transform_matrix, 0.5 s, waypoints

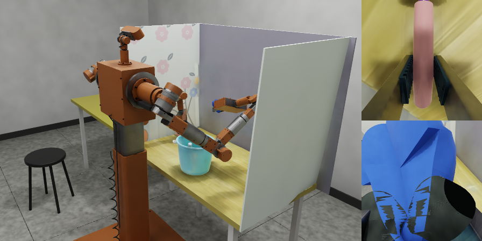R 492 -126 320, -2 90 -44, 94 -14 -31, 28. L 535 249 36, 7 -7 -99, -73 -68 0, 23. Camera -718 -1442 905, 55 76 -34, 81 -59 0
right matrix: 0.335 0.942 -0.015 0.492 0.422 -0.135 0.897 -0.126 0.843 -0.307 -0.442 0.320; gripper: 0.028
left matrix: 0.681 -0.729 0.072 0.535 -0.725 -0.684 -0.073 0.249 0.103 -0.002 -0.995 0.036; gripper: 0.023

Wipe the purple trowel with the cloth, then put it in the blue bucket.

right matrix: 0.335 0.942 -0.015 0.492 0.421 -0.135 0.897 -0.126 0.843 -0.307 -0.442 0.320; gripper: 0.000
left matrix: 0.809 -0.585 0.064 0.518 -0.526 -0.767 -0.367 0.171 0.264 0.263 -0.928 0.070; gripper: 0.000
